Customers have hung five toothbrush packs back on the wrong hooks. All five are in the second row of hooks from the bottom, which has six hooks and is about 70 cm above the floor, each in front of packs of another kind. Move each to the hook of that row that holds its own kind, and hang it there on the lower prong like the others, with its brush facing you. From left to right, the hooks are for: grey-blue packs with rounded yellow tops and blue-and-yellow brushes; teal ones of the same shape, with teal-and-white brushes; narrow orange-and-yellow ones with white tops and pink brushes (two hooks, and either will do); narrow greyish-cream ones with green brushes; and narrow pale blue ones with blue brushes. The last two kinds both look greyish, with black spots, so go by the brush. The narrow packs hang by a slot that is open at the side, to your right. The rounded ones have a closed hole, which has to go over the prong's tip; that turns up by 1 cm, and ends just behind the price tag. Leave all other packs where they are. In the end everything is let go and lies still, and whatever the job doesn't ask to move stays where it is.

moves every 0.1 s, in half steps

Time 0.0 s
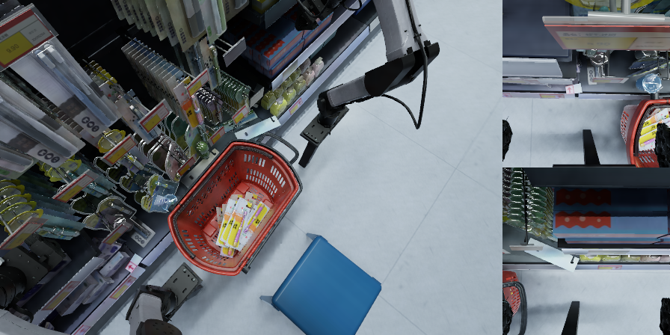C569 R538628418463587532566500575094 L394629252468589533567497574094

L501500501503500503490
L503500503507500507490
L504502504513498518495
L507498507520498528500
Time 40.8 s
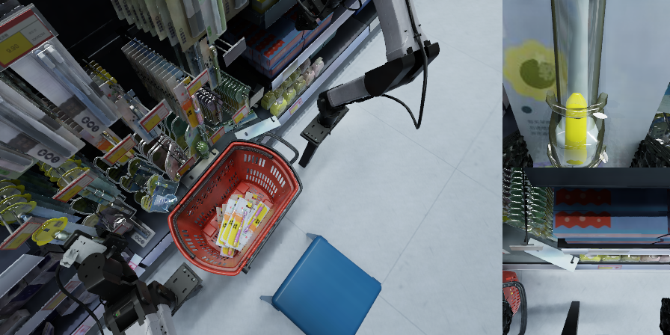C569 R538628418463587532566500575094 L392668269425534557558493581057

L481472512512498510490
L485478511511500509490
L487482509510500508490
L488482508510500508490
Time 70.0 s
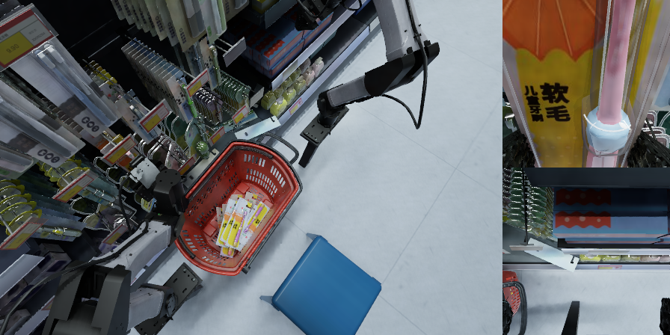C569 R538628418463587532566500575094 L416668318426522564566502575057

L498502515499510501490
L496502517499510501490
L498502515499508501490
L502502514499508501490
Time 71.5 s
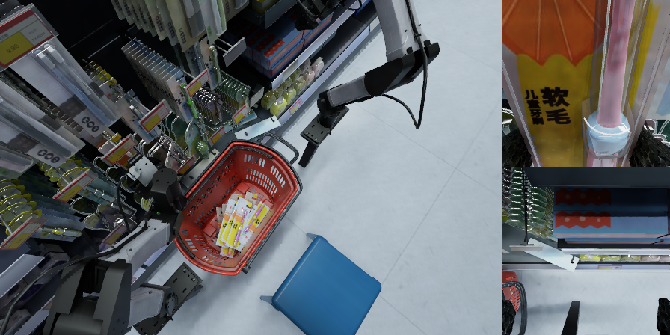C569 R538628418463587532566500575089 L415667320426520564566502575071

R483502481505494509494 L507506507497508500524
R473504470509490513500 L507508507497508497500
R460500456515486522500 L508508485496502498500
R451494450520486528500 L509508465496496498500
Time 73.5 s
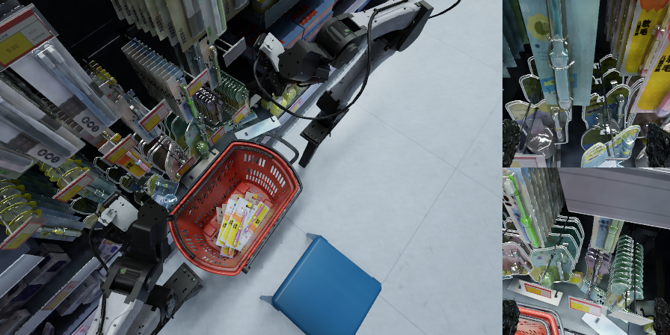C569 R500633372424553539543496590086 L416658288431538562567501574083

R436478453510522534500 L493502477493500493500
R437476452507526534500 L497500484495502494500
R443472455506526533500 L499504487495502494500
R441462453504528534500 L499504487496502496500
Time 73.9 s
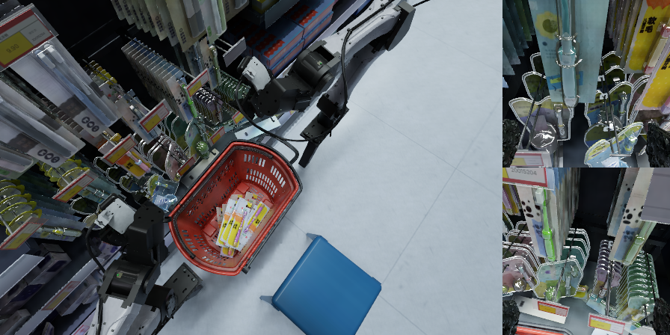C569 R488637361424544548550492586086 L415658286432540561567501574083

R448458458503528533500 L499502490
R455460462503526530500 L499502490
R475468482503520524500 L499502490
R488472490508518520500 L499504490
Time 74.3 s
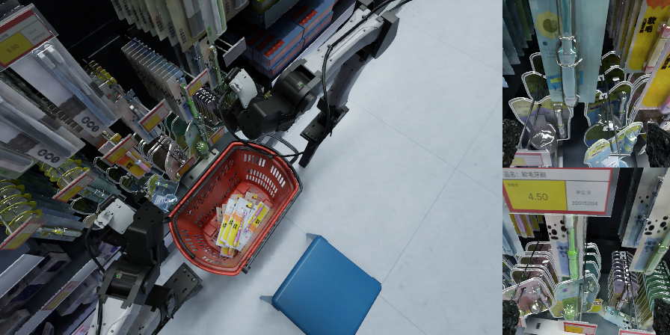C569 R480636354424538553557498582086 L415658286432540561567501574083

R489474491509516516500 L498504491494498497500
R487476485511514515500 L499504493
R489480488512514510500 L499504493
R495480494512512510500 L498502491
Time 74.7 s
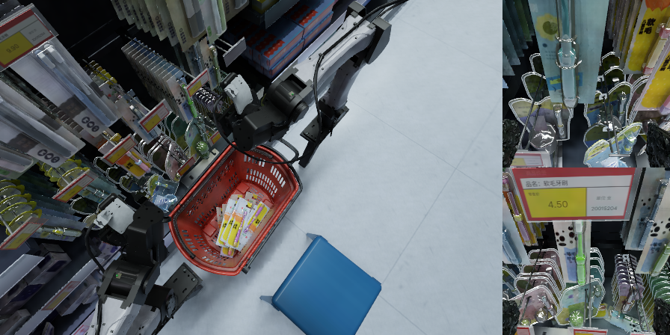C569 R477635351426535557561501579086 L415657286432540561567501574083

R497478497512510510500 L498504491
R499480499512510508500 L498504491
R496480496512510508500 L498504491
R493480493512510508500 L498504491
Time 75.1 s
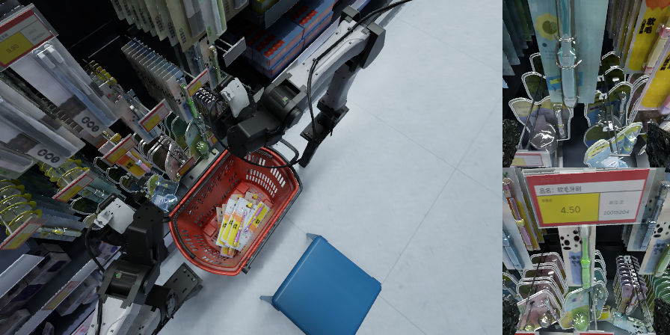C569 R475635349427534559564502577086 L415657286432540561567501574083

R500484497514508506500 L498504491
R506482503514506506500 L498504491
R508480506514504506500 L498502491
R508480506513504505500 L499502493
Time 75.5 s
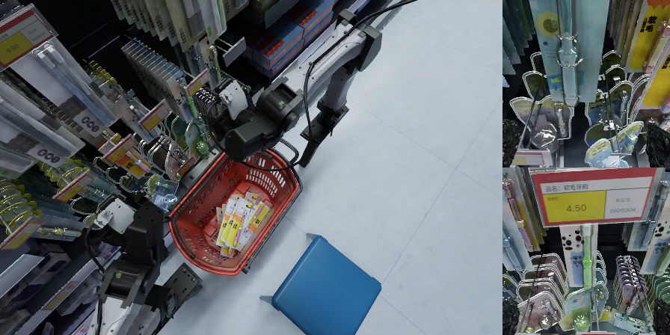C569 R474635348428533561565502576086 L415658286432541561567501574083

R507480505513504505500 L499502493
R507480505513504505500 L497502494
R507480505513502505500 L497502494
R507480505513502505500 L497502494
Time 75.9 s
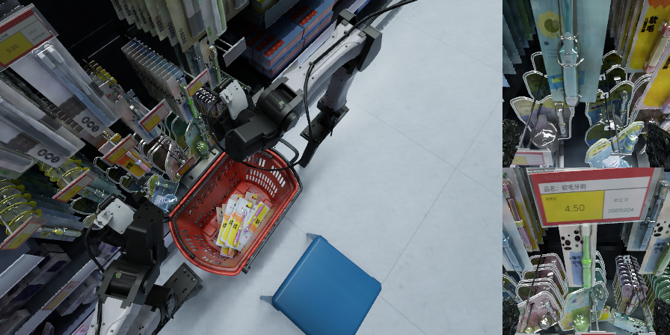C569 R475635348428533561565502576086 L415658286432541561567501574083

R507480505513502505500 L499502493
R507480505513502505500 L500502494
R507480505513502505500 L500500494
R506480503513502505500 L500500497
R506482503513502505500
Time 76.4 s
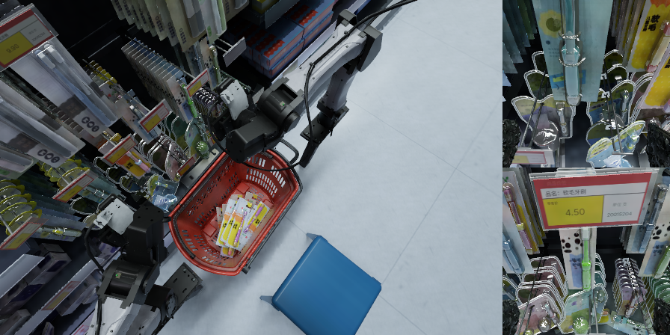C569 R475634348427531561565502576086 L415658286432541560567502574083

R504486504510502502500
R504490504508502500500
R504492504508502500500
R503492503506502500500
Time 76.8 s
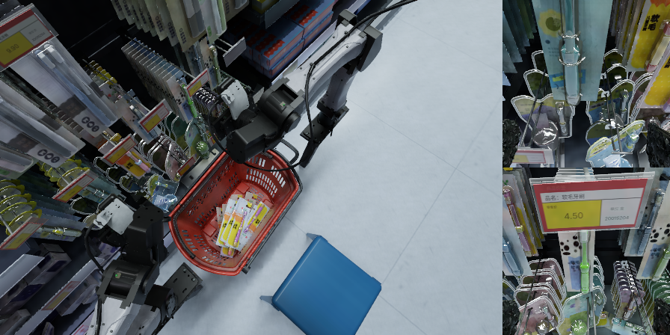C569 R475634348427530562565501576086 L415658286432542560567501574083

R503492503506502500500
R503492503506502500500
R501492501
R501492501
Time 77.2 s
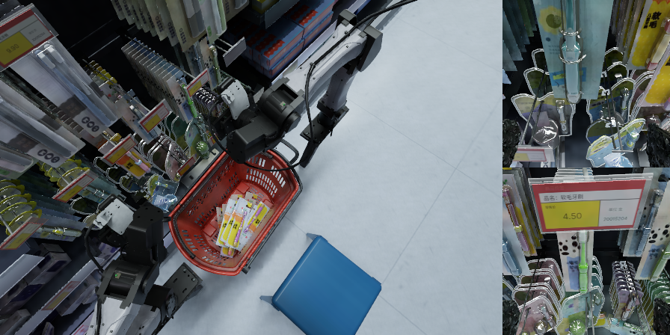C569 R475633349428530562565500576086 L415658285432543560567501574083

R501492501
R501494501
R501494501
R500494500
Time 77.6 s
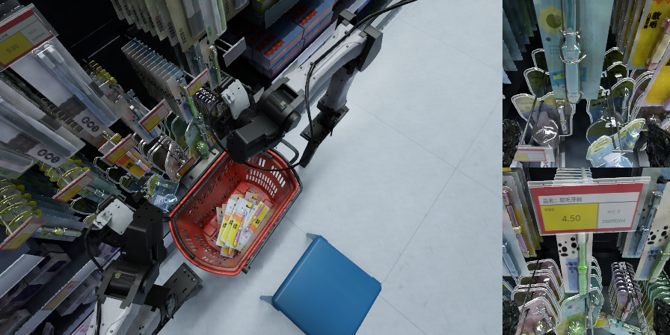C569 R475633349428529563565500576086 L415658285432543560567501574083

R500496500
R500496500
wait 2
R500504500
R500510500500500500500
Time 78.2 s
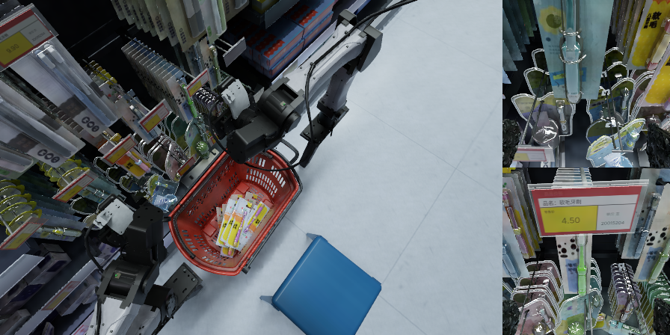C569 R476633349428529563566500575086 L415658285432543560567501574083

R497528500501500501500
R496544501503500503500
R494572500505500506500
R490584498505500509500
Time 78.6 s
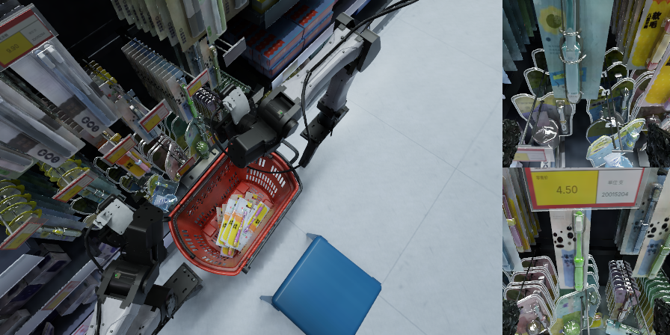C569 R476638349428528564566498575086 L415658285432543560567501574083

R489560497504500510500
R482560498502500511500
R477566499502500511500
R479570503502500509500
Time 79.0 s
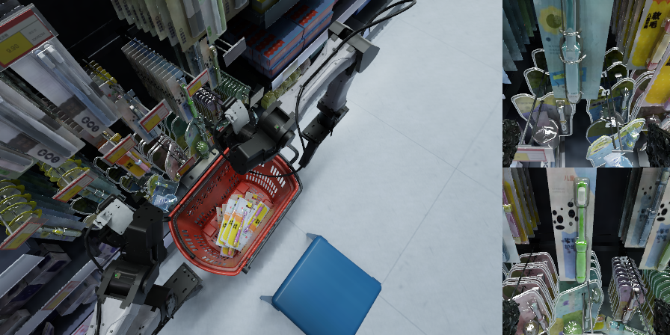C569 R475650349427523564566497575086 L415658285432543560567501574083

R471568510501500507500
R468556513498500507500
R468548518498502507500
R471540516
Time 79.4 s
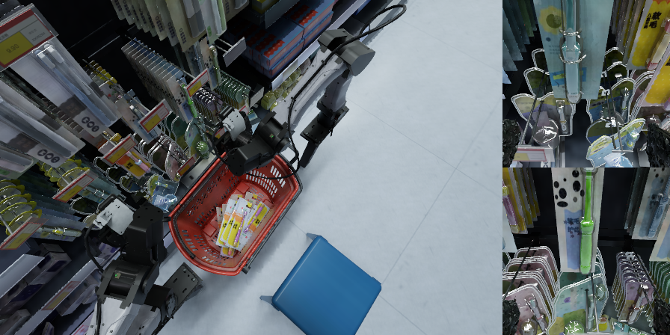C569 R471659350426521564565498576086 L415658285432543560567501574083

R472532517
R474526519
R476524522
R476524519
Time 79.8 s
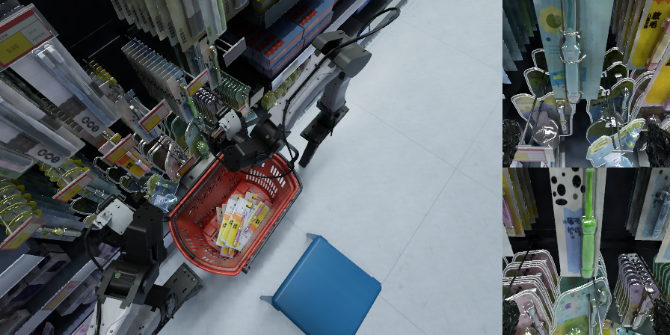C569 R468661352427519565566499575086 L415658285432543560567501574083

R479526516
R484524512497496497500
R482524513496496496500
R481522515496494496500
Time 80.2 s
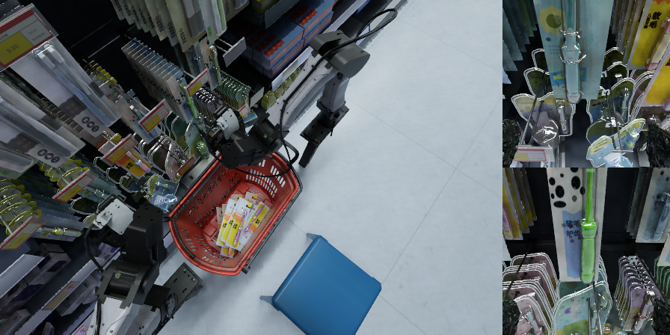C569 R467661354427519566567499574086 L415658285432543560567501574083

R482522513496494496500
R485524511496494496500
R490522504496494496500
R493522504496494496500
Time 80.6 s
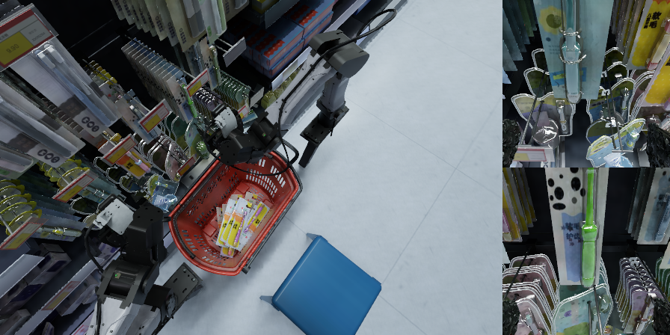C569 R466661354427519566567499574086 L415658285432543560567501574083

R494522505497496494500
R494522505496496496500
R493522507496496496500
R494522505496496496500
R494522505496496496500
R494522505496496496500
R494522505496496496500
R494522505497496494500
R494520505496496496500
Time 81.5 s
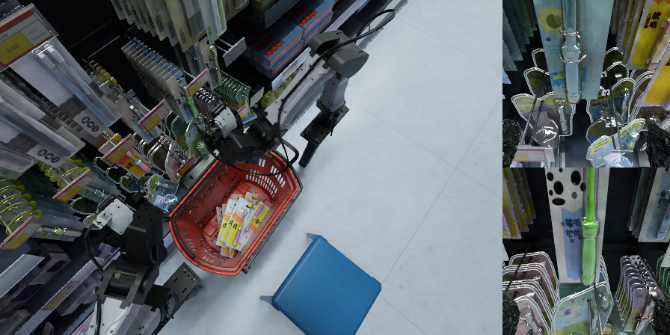C569 R465663355427520565566499575086 L415658285432543560567501574083

R494514503
R496508501
R497508500
R499506501
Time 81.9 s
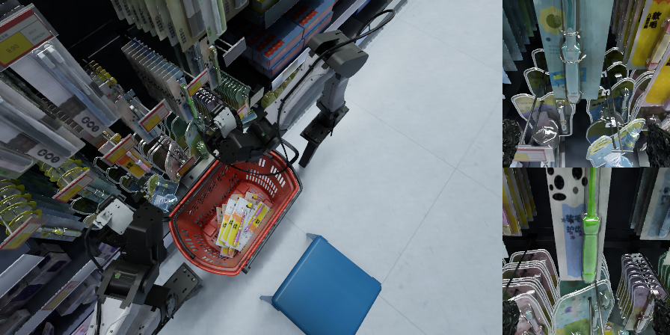C569 R465663355426521564566499575086 L415658285432543560567501574083

R497506503
R497506503
R497506503
R499506501
R499506501
R499506501
R499504501
R500504503
R500504503
R500504503
R499504501
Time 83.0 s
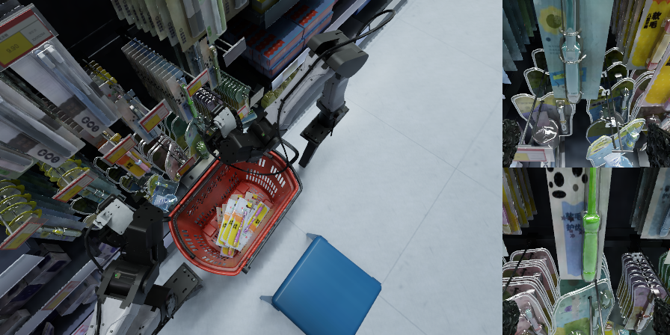C569 R465664355426521564566499576086 L415658285432543560567501574083

hold
hold
hold
R515486505501502504500
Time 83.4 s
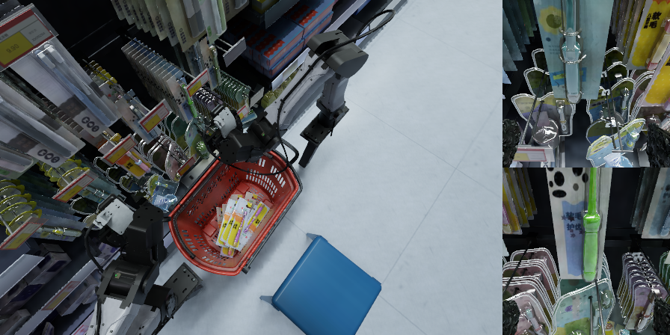C569 R465664355426521564565499576086 L415658285432543560567501574083

R533472510501504507500
R558470523501504507500
R576462536501504510500
R565460530499504511500
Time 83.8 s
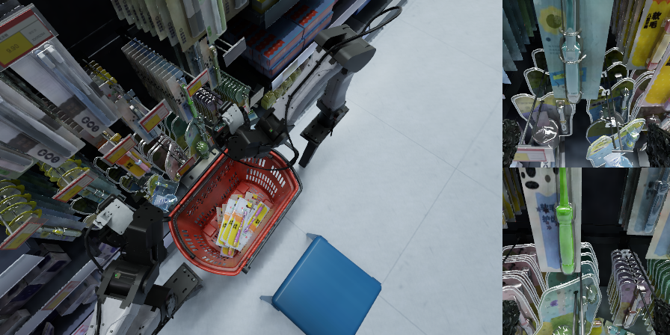C569 R472664359426522564565498576086 L415658285432543560567501574083

R560470540500502508500
R559482550500502506500
R565488563498500504500
R559482565495500507500
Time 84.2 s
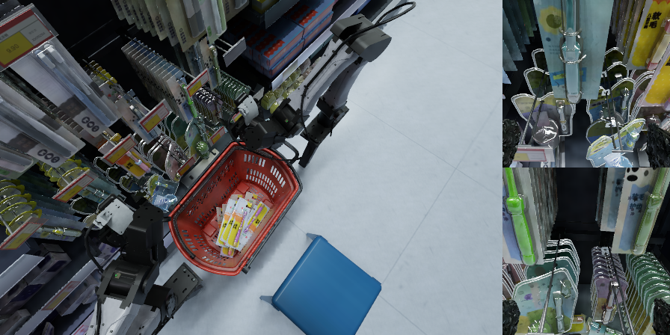C569 R482665368427521565565496576086 L415658285432543560567501574083

R550480560494500505500
R541484552494500505500
R532486538496498504500
R520488522
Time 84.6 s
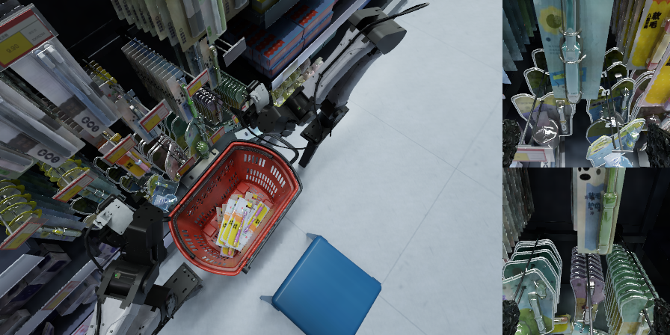C569 R490665377427522565566497575086 L415658285432543560567501574083

R510486520
R502484520497498506500
R500484524497498506500
R499482520495496507500
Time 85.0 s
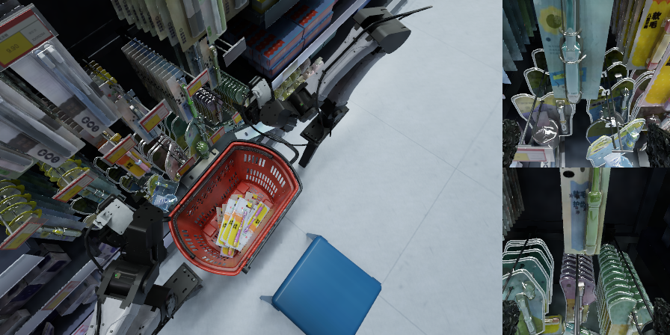C569 R491665381428522566567495574085 L415658285432543560567501574083

R498480513495496507500
R498480507495496507500
R491482505495496507500
R488484508495496507500
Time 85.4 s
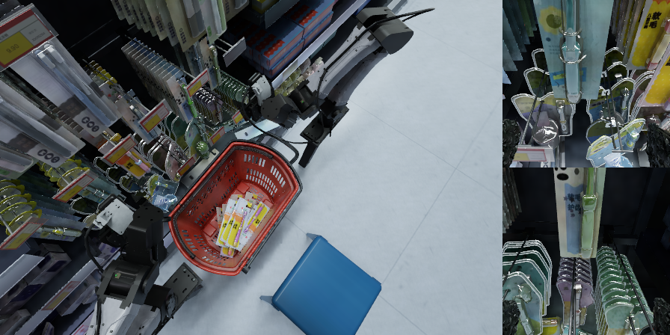C569 R491665383428522565566495575085 L415658285432543560567501574083

R487484509495498507500
R489484502495496507500
R492484497495496507500
R495486494495496507500
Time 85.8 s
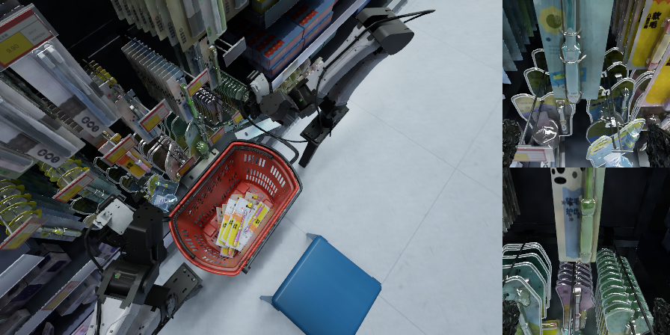C569 R489664384427522565566496575085 L415658285432543560567501574083

R496488496495498507500
R497488497495498507500
R497488497495498507500
R497488497497498506500
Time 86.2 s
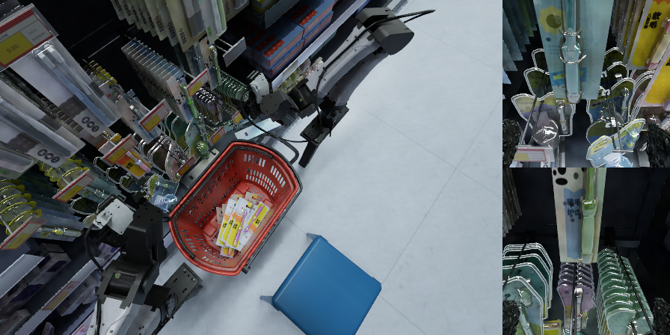C569 R489664384427522565566497575085 L415658285432543560567501574083

R497488497497498506500
R500490497497498506500
R500490497497498506500
R499490499497498506500
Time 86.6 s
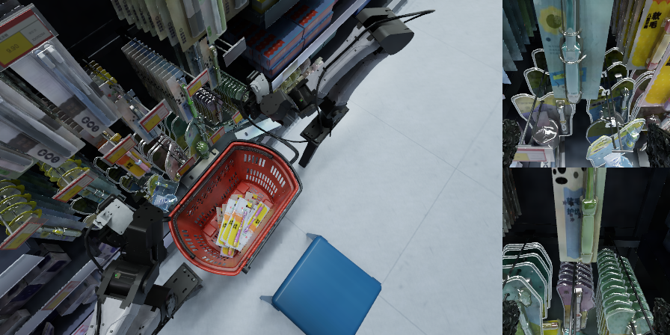C569 R489664384427522565566496575085 L415658285432543560567501574083

R497488497495498507500
R497488497495498507500
R497488497495498507500
R497488497497500506500
R486490497497496506500
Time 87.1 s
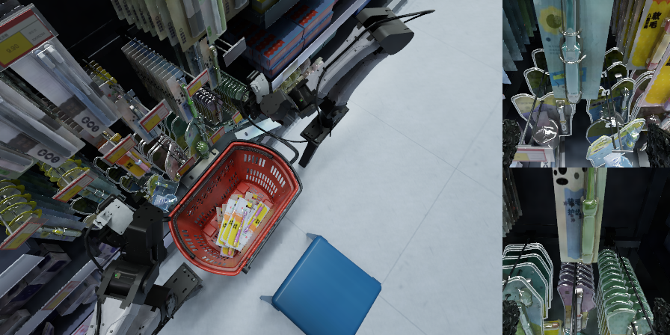C569 R489664384427522564565497576085 L415658285432543560567501574083

R475494496497494506500
R450484502494492511500
R429472505492488515500
R416468517492488518500
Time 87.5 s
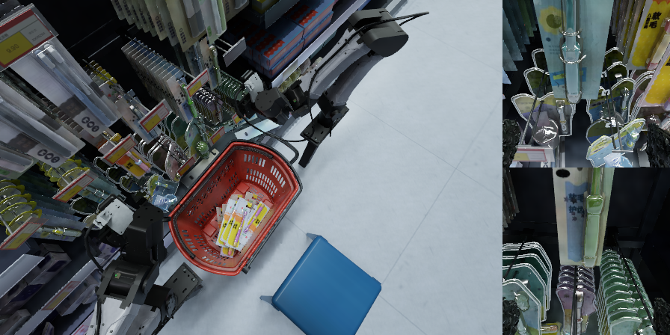C569 R484667388427523564565495576085 L415658285432543560567501574083

R404462522492488521500
R420456510492488521500
R423456513493488520500
R423456522495490518500
